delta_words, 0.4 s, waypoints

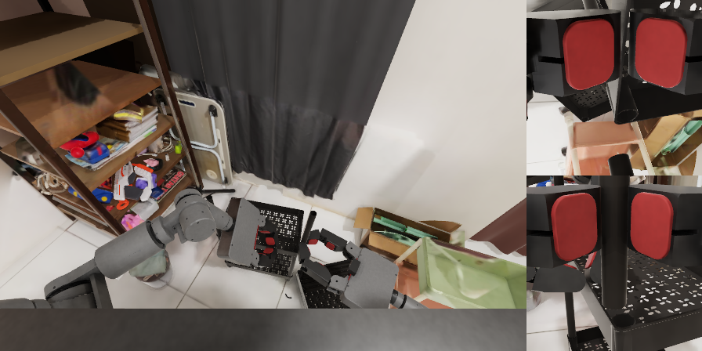R 125 706 355, -82 -2 57, 57 1 82, 3. L 39 818 376, 48 87 14, 20 -26 94, 2. Base. Camera 1126, 0 73 68, 100 0 0

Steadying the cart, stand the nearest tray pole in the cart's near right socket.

R left 5 down 5 away 8 tipaway 0 close 3 L right 0 tipaway 0 close 2 B500500500
